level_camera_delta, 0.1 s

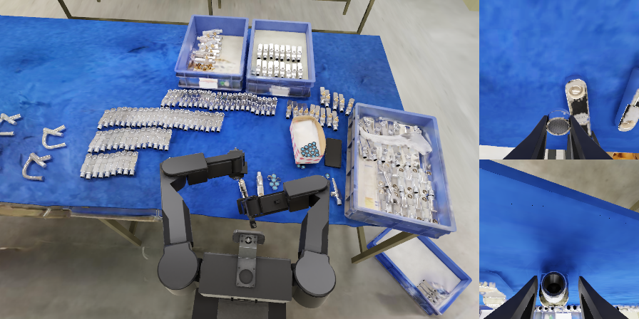R 42 1201 482, -13 86 49, -97 0 -24, 41. L -4 1148 590, 1 100 -9, 100 -1 2, 22. Camera 1220, 1 86 52, 100 -1 0

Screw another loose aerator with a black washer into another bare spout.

R502501497500499499492 L512516498499499499489
